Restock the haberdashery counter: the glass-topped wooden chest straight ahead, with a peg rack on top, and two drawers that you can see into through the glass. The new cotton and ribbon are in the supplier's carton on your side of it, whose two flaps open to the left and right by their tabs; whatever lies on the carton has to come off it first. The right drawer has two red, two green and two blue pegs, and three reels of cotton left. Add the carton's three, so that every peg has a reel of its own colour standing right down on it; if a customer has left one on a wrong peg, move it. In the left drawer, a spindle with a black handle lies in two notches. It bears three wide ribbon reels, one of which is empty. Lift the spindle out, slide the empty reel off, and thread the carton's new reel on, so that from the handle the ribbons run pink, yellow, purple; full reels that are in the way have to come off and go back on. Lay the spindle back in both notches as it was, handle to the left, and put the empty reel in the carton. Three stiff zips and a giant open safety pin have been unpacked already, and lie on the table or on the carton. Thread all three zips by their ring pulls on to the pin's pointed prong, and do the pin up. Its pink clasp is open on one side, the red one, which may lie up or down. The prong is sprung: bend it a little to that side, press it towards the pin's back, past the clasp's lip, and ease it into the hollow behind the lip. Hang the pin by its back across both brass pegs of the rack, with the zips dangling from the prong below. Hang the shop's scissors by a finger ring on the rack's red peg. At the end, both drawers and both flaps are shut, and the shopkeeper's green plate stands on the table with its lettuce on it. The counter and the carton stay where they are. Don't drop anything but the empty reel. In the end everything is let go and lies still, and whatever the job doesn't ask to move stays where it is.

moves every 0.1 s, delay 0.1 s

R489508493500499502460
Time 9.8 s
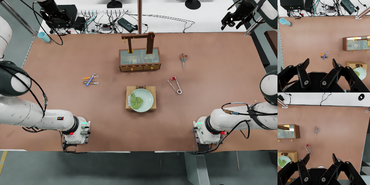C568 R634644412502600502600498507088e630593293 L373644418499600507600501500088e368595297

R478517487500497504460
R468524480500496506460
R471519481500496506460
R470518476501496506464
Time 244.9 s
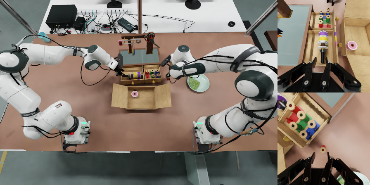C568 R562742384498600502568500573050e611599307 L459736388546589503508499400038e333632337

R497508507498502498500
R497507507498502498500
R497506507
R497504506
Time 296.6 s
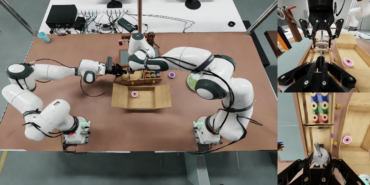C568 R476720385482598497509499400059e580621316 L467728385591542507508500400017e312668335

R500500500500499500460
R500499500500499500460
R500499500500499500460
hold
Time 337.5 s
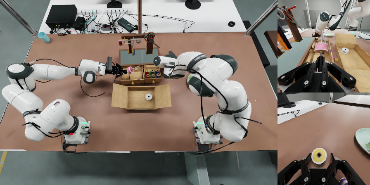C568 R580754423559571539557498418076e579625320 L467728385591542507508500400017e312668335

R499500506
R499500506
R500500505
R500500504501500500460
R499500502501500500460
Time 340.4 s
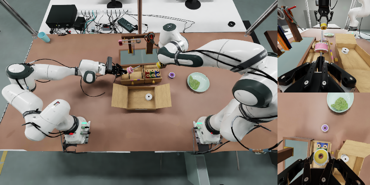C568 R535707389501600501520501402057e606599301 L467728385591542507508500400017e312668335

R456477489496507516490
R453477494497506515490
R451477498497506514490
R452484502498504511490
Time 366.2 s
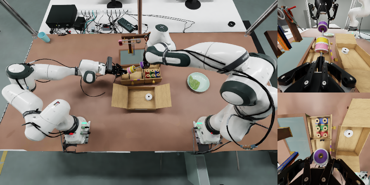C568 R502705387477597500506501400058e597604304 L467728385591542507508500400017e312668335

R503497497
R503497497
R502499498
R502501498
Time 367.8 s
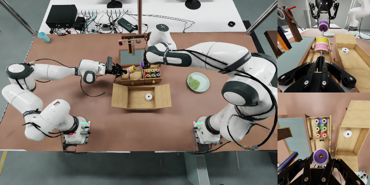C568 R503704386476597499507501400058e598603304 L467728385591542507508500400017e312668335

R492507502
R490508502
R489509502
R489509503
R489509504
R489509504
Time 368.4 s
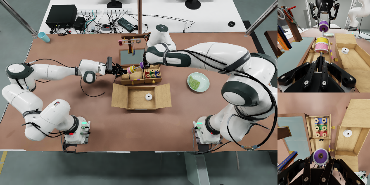C568 R502705386476597499507501400058e598603304 L467728385591542507508500400017e312668335

R489508504
R489507504
R489507505
R489506505
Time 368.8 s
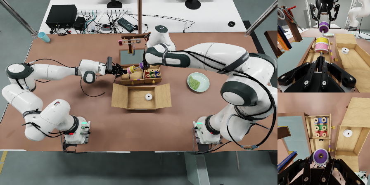C568 R502706386476597499507501400058e597603304 L467728385591542507508500400017e312668335

R489506505
R491504505
R492503504
R492502504
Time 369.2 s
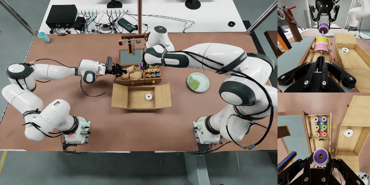C568 R501707386476597499507501400058e596604304 L467728385591542507508500400017e312668335

R493502504
R493502503
R495503502
R498502501
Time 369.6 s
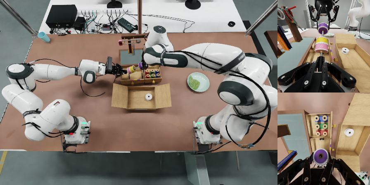C568 R499707387476597500508502400058e595605305 L467728385591542507508500400017e312668335

hold
hold
R502498500
R502498500
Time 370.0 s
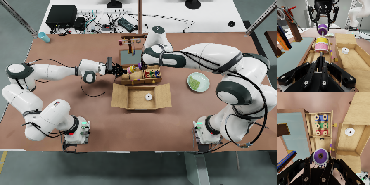C568 R498708387476597500507501400058e594606305 L467727385591542507508500400017e312668335

R503498500
R503498500
R502498500
R502498499
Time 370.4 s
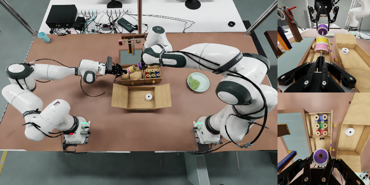C568 R498708387476597500507501400058e594606305 L467727385591542507508500400017e312668335

R502499499
R502499499
R502499499
R502499499
R502499499
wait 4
R497502499
R493505498
R488507498
R485510498
R479513499
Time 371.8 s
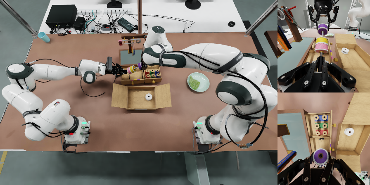C568 R498707386477597499507501400058e594606305 L467727385591541507508500400017e312668335

R473515501500500499490 L499501502
R471516502 L499500503
R469517503501500498490 L499500504
R473515504 L499500504
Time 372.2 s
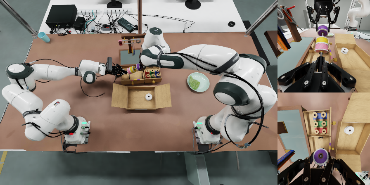C568 R494709385477597499507501400058e592607305 L467728384591542507507499400017e312668335

R478513504 L499500504
R483511504 L499500504
R487509504 L499500503
R489508504 L500499503
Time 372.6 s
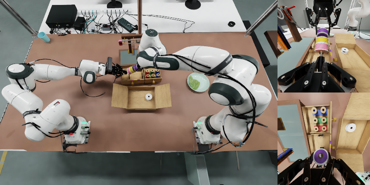C568 R490711385478597500506501400058e589609306 L467728384591542507508500400017e312668335

R490507504 L500499503
R491507503500499498519 L500499502
R491507503500499498519 L500499502
R491506503500499498519 L500499502
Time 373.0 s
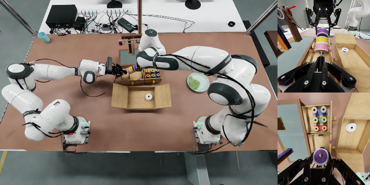C568 R490711385478598500506501400060e588610307 L467728385591542507508500400017e312668335

R492506503500499499515
R499492503
R506477503 L502499498
R510467502 L502499497
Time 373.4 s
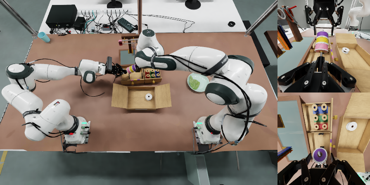C568 R487711385479598499507501400076e587611307 L466728386590542507508500400017e312668335

R520459498500501502500 L502500498499500501490
R530456493499501505500 L502501498499500503490
R531464491499501505500 L502501498499500504490e508480504
R542473483499500508472 L502504499498500509490
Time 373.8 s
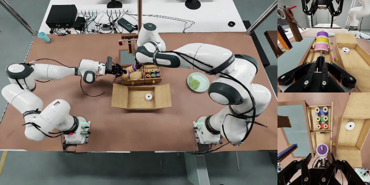C568 R488701387477597500506502400076e590608306 L466728386590542507508500400017e312667336

R548481477498500512472 L501507500497499514490
R550486474498499514472 L501508501497499517490
R555490471498499517488 L500509503497499519490
R557492469499499518500 L499510505497499520490
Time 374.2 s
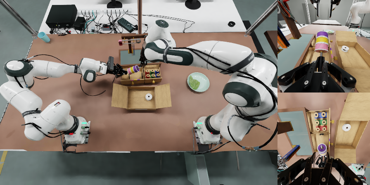C568 R497695385469595499505501400048e600602302 L467730385586550505508497400017e316658337

R559494467499500518500 L498510507497499520490
R548496472500500514500 L498508507498498515490
R548498472500500514500 L497508508498498515490e528462500
R547499472500500515500 L497510508498498515490
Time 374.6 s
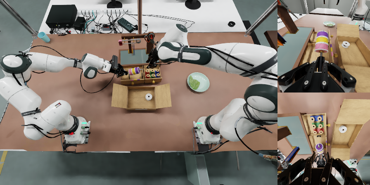C568 R510694380456590498505500400048e613596295 L467732385577564503508495400017e324645339

R552501472500500517500 L497512508498498517490
R545501476501501513500 L498508509499498514490
R547503475501501513500 L499509510499498511490
R547504473501501515500 L498510510500498508490
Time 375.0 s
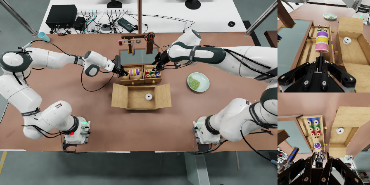C568 R520695375445583497505499400048e623593290 L467735385567574501508494401017e331637339

R551507472501501517500 L497514509499497507490
R544506476501501514500 L496513509499497505490
R545508475501501514500 L496513509500498504490
R543510473501502515500 L497512509500498503490
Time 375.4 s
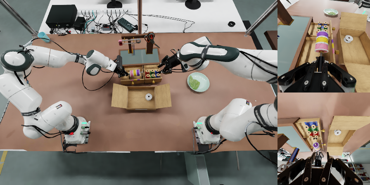C568 R531697371435575496505499400048e632593286 L467737385563577501509494401017e334635339

R546514470501501517500e540503476 L497511509500498503490
R537511473501501514500e533503479 L497509509500498502490
R537514472501501514500 L497507509500498502490
R536516474501501515500 L498505508
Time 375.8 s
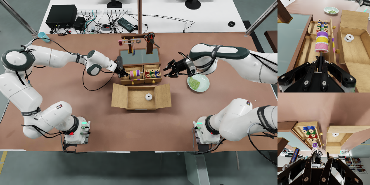C568 R542702367425566497504499400048e639593284 L467739385562578500509493401017e335635340

R539521473501501518500 L498505508
R533517477500502514500 L498505508
R531521478501502515500 L498505508
R527525479501503515500 L498504507
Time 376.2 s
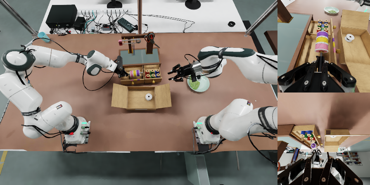C568 R551707363418557496504499400048e642593284 L467740385562578501510493401017e336635340

R528532478501502516500 L499503505
R524530483500503512500 L499502502
R521534487500503508500
R515534490500503506500
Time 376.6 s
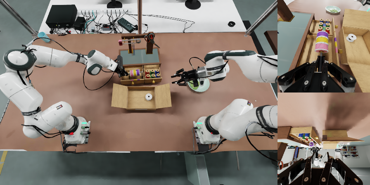C568 R558713359410544496504499400048e640593288 L467740387562579501511493401017e336635341

R512533490501502505500
R512532491501502504500
R511529493501503503500
R509523496501503502500
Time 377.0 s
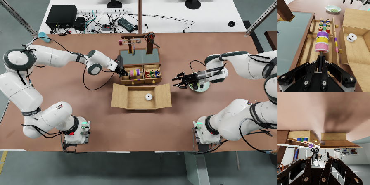C568 R560721357408540495505499400048e632594296 L466741387561579501511493401017e337635341

R508519497501503501500
R507515498502503501500
R507513498502503502500
R506509498502504502500
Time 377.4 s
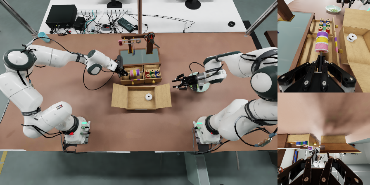C568 R562726356408539495505498400048e625595301 L466741387561579501511493401017e337635341

R507510497502504502500
R507511497502504502500
R507509497502504502500
R507507498502504501500
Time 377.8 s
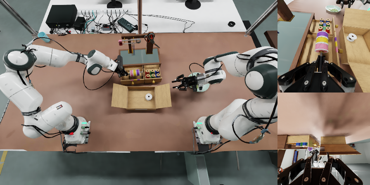C568 R562728356408538495505498400048e622596304 L466741387561579502511494401017e337635341

R506505498502504501500
R505503498502504501500
R504501498502504501500
R504502498502504501500
